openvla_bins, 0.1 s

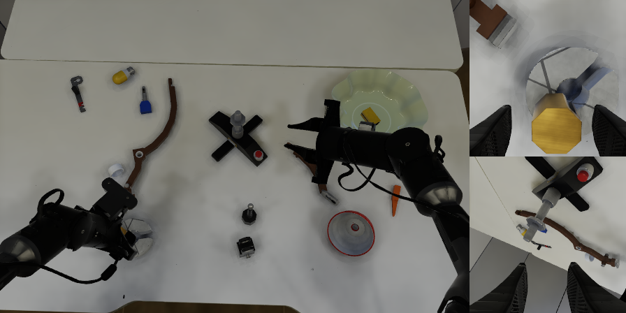R 112 -36 746, -65 -16 74, -15 99 8, 27. L -234 156 809, 10 25 96, 80 55 -22, 58. Camera 863, 0 -38 -93

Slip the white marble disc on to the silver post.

128 128 128 128 128 128 72 128 128 128 128 128 128 149
